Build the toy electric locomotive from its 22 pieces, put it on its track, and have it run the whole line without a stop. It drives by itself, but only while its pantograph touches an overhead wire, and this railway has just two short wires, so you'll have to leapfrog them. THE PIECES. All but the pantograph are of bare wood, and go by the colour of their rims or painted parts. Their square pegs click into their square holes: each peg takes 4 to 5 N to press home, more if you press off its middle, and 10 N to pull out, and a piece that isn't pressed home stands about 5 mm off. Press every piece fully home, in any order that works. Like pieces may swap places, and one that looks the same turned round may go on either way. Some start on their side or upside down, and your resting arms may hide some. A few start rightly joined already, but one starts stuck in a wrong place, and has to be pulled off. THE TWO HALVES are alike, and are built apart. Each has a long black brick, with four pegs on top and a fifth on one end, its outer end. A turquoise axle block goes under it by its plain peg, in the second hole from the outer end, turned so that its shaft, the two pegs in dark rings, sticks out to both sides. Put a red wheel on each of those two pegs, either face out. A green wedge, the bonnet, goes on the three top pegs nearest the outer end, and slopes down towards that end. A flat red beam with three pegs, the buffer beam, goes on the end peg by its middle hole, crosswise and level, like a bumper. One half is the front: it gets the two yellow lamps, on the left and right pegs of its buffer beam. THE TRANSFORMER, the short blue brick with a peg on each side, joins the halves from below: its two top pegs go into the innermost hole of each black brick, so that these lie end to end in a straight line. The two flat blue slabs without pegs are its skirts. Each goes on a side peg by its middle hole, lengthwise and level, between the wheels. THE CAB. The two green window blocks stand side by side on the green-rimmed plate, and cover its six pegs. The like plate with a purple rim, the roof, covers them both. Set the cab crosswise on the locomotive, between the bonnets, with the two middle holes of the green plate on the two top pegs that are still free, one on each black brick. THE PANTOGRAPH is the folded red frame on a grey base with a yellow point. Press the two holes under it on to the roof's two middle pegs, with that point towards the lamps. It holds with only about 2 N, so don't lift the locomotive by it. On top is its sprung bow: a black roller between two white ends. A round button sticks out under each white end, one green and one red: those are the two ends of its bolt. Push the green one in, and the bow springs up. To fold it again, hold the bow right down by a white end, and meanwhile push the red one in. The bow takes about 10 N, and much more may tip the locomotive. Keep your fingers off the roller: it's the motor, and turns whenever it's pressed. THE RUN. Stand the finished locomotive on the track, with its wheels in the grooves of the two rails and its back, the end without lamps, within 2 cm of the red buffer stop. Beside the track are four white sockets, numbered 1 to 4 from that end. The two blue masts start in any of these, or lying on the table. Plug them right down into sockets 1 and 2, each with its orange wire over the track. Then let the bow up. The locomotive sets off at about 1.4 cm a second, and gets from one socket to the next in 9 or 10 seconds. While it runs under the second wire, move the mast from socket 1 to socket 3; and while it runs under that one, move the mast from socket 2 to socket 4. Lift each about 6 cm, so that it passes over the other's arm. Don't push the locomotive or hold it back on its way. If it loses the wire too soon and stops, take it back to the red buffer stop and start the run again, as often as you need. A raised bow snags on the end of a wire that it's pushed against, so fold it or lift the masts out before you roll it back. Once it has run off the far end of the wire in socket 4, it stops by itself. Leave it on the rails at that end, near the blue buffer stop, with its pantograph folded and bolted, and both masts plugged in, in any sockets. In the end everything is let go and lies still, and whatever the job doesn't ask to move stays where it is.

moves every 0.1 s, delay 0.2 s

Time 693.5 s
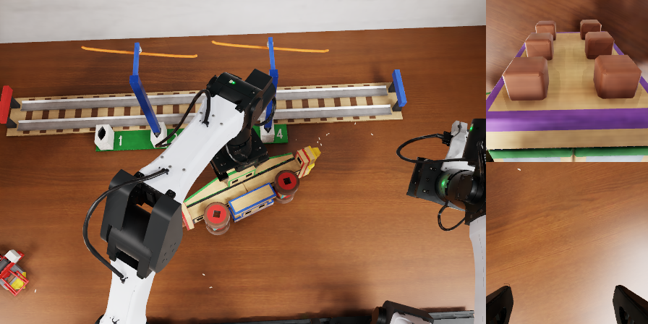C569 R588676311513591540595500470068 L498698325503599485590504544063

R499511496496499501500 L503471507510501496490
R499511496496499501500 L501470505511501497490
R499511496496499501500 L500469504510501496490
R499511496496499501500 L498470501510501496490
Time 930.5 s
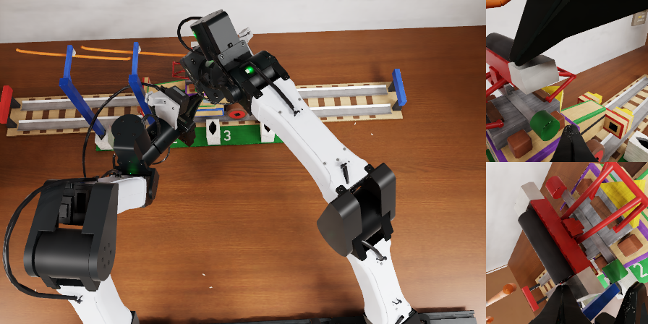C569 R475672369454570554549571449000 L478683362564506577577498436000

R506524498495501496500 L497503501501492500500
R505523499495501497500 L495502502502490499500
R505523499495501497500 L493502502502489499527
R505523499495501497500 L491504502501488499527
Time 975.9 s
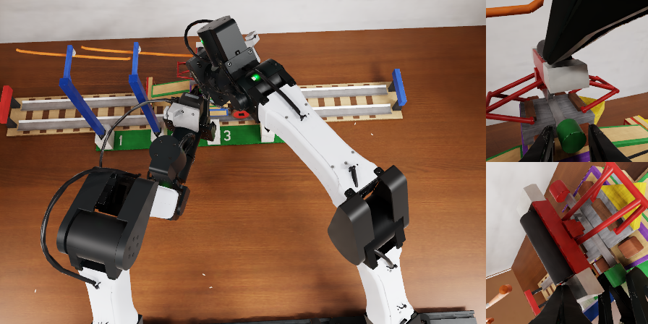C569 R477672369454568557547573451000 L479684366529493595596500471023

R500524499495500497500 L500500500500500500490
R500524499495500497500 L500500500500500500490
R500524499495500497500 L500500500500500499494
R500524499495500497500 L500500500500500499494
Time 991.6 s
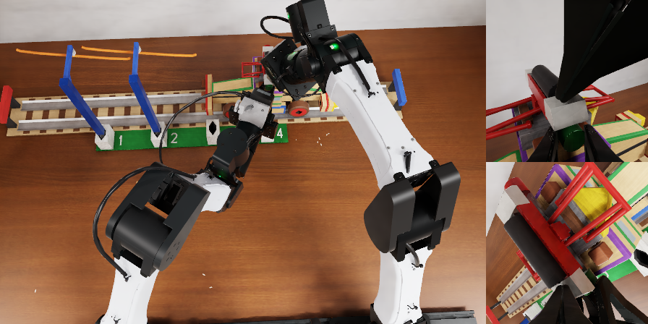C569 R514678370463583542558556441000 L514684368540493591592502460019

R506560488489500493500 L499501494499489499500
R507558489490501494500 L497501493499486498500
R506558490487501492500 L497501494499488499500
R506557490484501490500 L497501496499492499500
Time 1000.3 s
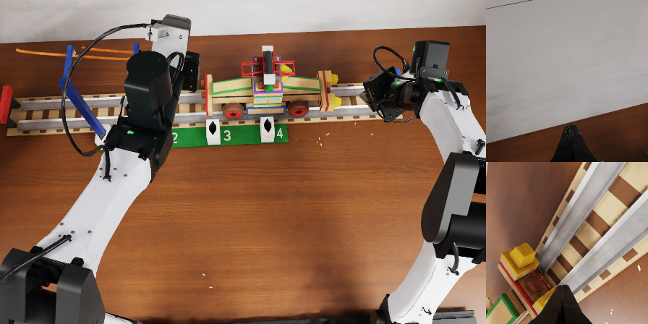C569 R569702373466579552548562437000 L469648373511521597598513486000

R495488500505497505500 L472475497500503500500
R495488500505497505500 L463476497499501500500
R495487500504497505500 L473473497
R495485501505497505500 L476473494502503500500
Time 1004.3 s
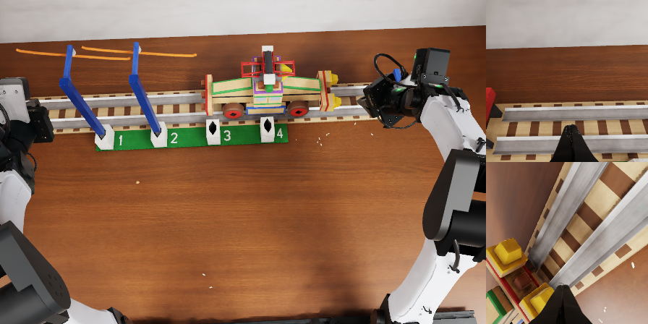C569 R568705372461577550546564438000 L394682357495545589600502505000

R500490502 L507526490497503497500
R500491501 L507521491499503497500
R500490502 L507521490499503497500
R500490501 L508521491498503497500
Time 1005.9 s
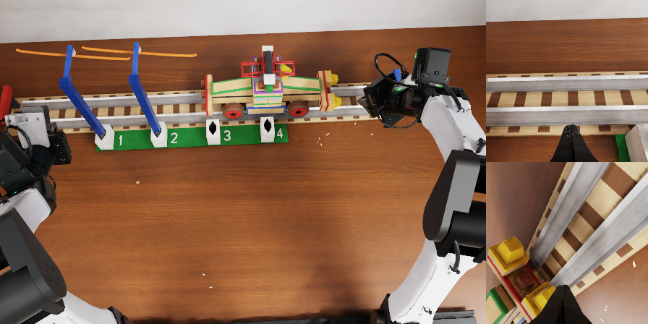C569 R568705372461577550546564438000 L397698352495546589600501505000

R501495501 L505507496499503497500
R501496502 L505507496499503497500
R501497502 L505507496499503497500
R500497502 L505507495499503497500
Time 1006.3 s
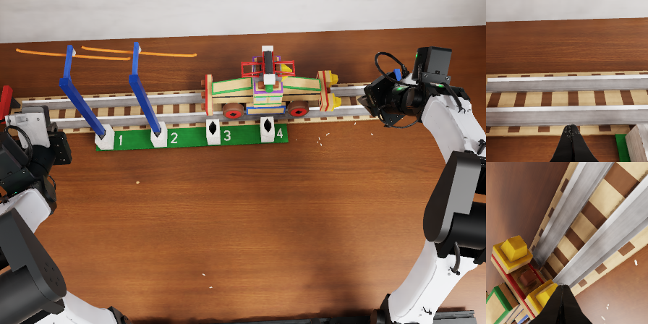C569 R568704372460577551546564439000 L397698352495546589600502505000

R500497502 L505506496499503498500
R500497502 L504503498
R500497502 L503502499
R500497502 L502502499
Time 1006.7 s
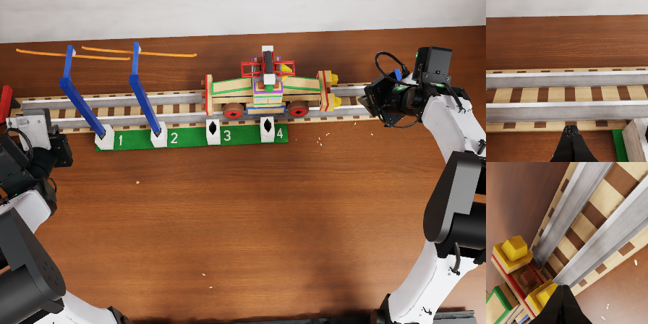C569 R568704372460576551546564439000 L397699352497547588600500504000

R500497502 L502502499
R501497502 L502501499
R501497502 L502501499
R500497502 L502501499
R501497502 L502501499
R501497502 L502501499
R500497502 L502501499
R500497502 L502501499
R501497502 L501501499
R501498502
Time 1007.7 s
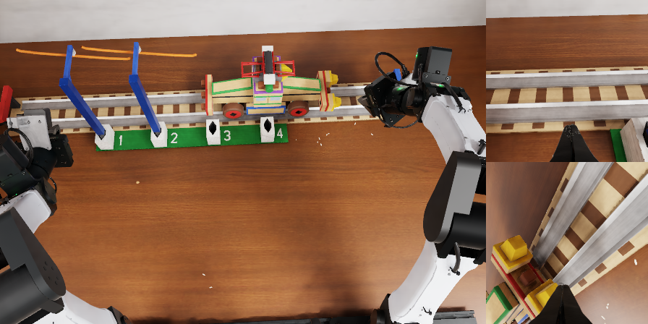C569 R568704371460577551546564439000 L398699352498547588600500503000

R501498502
R501498502
R500498502
R499500503
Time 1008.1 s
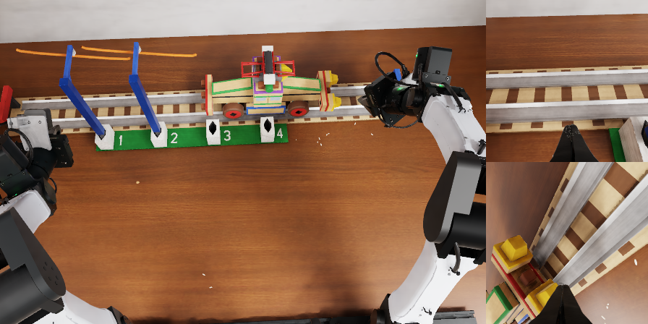C569 R568704371460577551546564439000 L398699352498547588600499502000

R497503503502500501500
R493508505503501501500
R489515503503501502500
R485521496
R481524490496500502500
R478520491496499502500
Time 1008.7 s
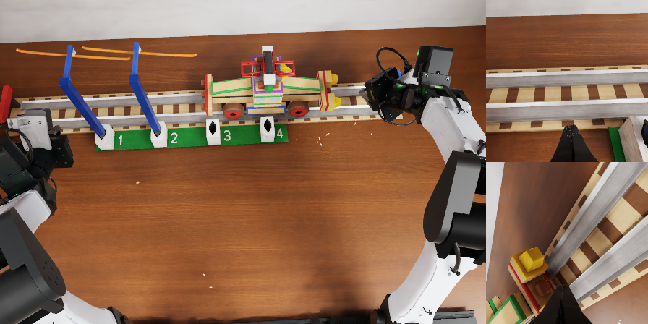C569 R569703375461572557545569443000 L398699351498547588600499502000

R477518491496499501500
R479515492496500500500
R480514492496500500500
R480513492496501499500
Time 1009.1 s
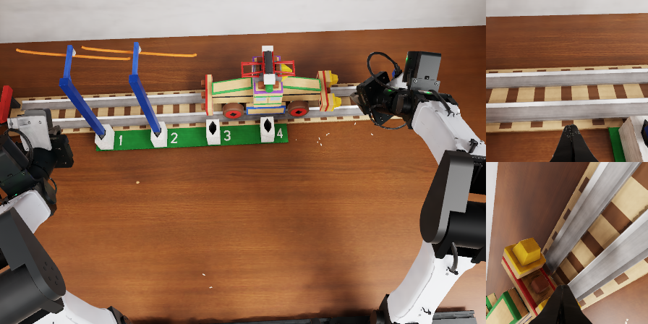C569 R564705375459572557544570443000 L398699351498547588600499502000

R481513492497501499500
R478513492497501498500
R475513491496501498500
R468513491496501498500
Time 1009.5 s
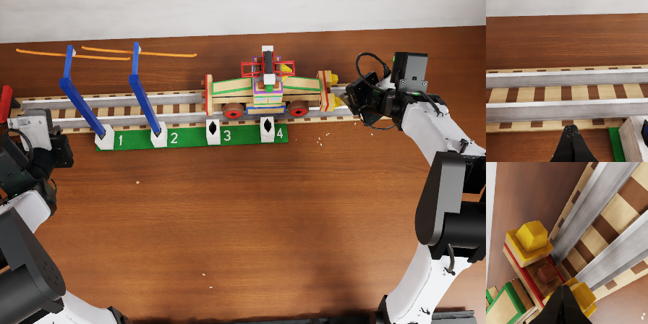C569 R557705375458571556544570444000 L398699351498547588600499502000

R462513491497501499500
R456514490497501499500
R456515488496502499500
R457516488495502498500
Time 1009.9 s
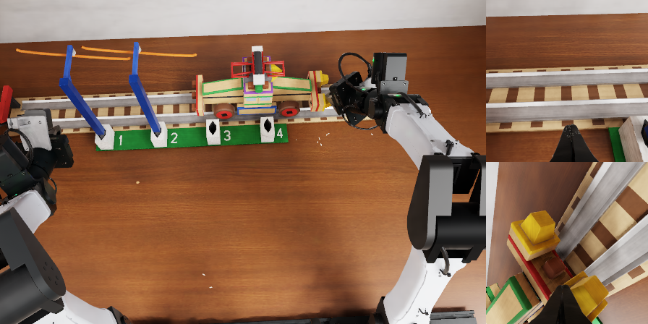C569 R548705375458571556544570444000 L398699351498547588600499502000

R460517489495503498500
R461517490495503498500
R461517491496503498500
R461518492496503498500
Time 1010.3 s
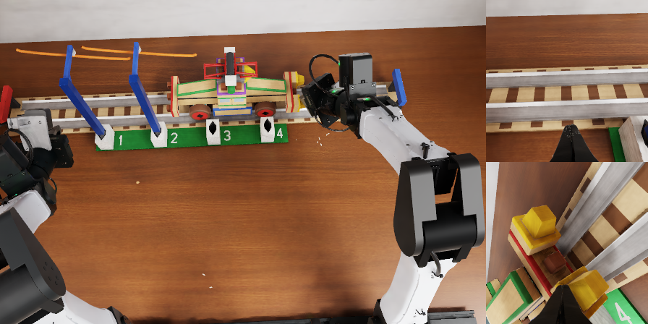C569 R533704373457571556544570445000 L398699351498547588600499502000

R460517494496503497500
R459518496497503497500
R461519499497504497500
R463524499496504497500
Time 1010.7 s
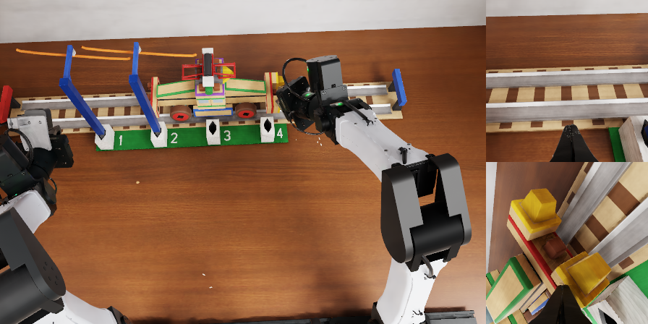C569 R519703371455571555544571445000 L398699351498547588600499502000

R463525500496505496500
R462524500496504496500
R462524499496504496500
R463524498497504496500
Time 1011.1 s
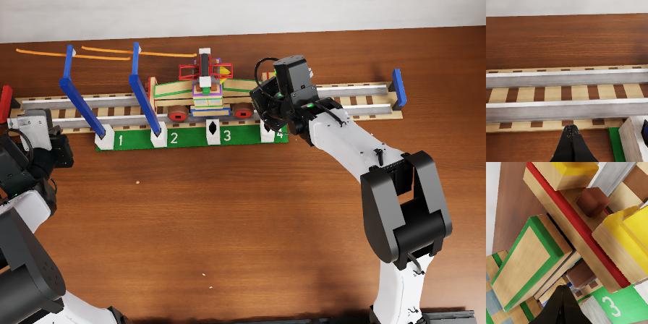C569 R505702370455571555544571445000 L398699351498547588600499502000

R463526498497504496500
R463526498496504495500
R462526498496504495500
R463526498497504496500
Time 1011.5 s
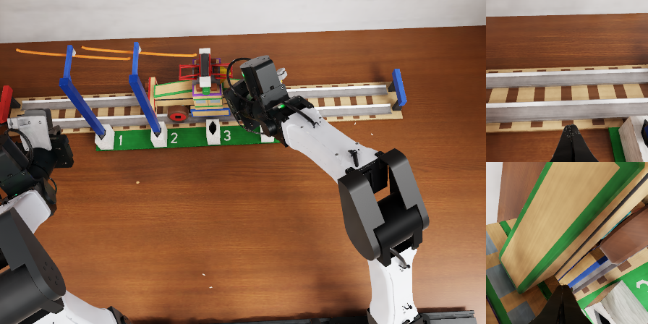C569 R491702370455571555544571445000 L398699351498547588600499502000

R465526496498503496500
R476526496497503496500
R483527498497503495500
R486527500498504495500
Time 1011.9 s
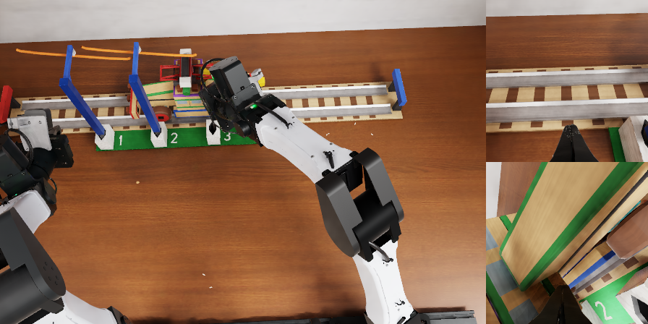C569 R479702370455571554543571444000 L398699351498547588600499502000

R490528500498503495500
R489528497498502495500
R488528496497502495500
R488528497497502495500
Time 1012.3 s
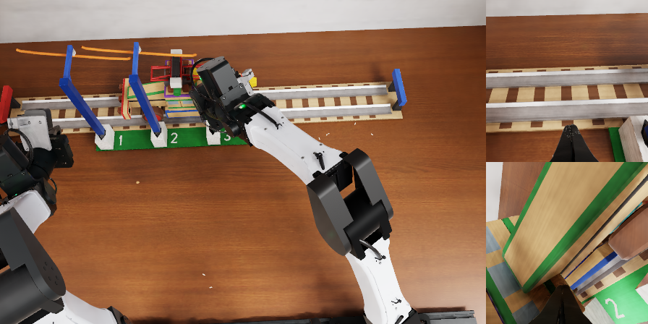C569 R475702370456571555542571443000 L398699351498547588600499502000

R489528497498502495500
R490528496498501495500
R490528496498501495500
R490528497498501495500
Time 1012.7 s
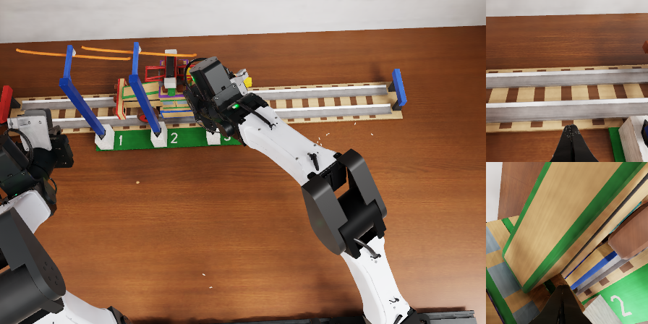C569 R472702370456571555542570443000 L398699351498547588600499502000

R491528496498501495500
R493528496497501495500
R496529497497502495500
R497529497498502495500
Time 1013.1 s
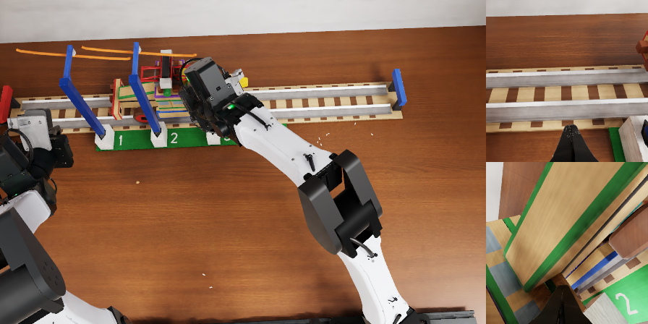C569 R469701370456571555542571443000 L398699351498547588600499502000

R498530497498502495500
R498530497498501495500
R499530497498501495500
R499530497498501495500
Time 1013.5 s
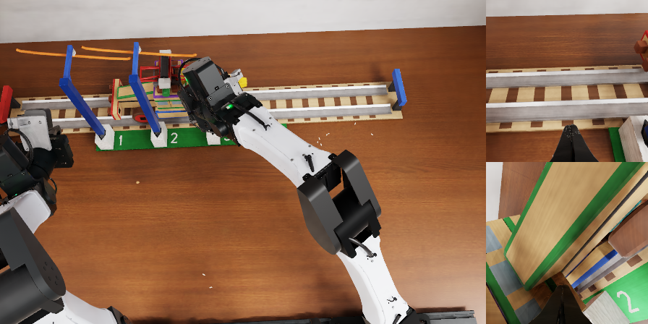C569 R469701370456571555542570443000 L398699351498547588600499502000

R499530497498501495500
R499530497498501495500
R499530497498501495500
R499530497498501495500
R499530497498501495500
R499528496497501495500
R499520496498501496500
R500509498
R500503499
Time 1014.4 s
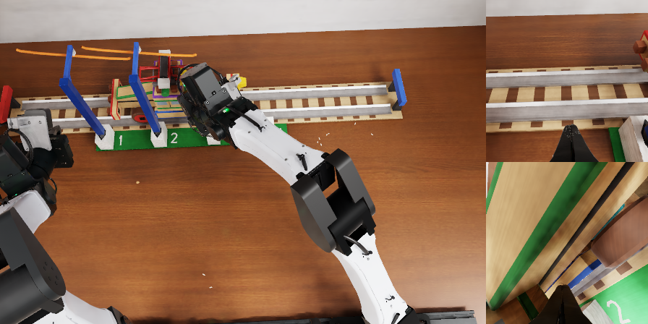C569 R469707369459573554544568442000 L398699351498547588600499502000

R500502499
R500502499
R500502499
R500502499
R500502499
R500502499
R500502499
